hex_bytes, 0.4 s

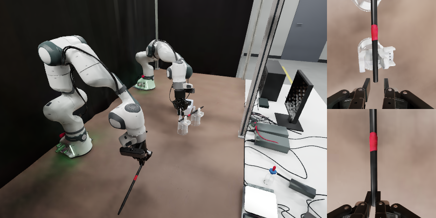R -117 758 701, 6 100 2, -96 6 27, 11. L 122 684 1079, 7 96 -28, 67 -25 -69, 27. Camera 854, 0 52 86, 100 0 0

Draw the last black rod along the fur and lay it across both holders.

2B86466DA86D7B4526FFDB2A7A35B58BF8737B6B20
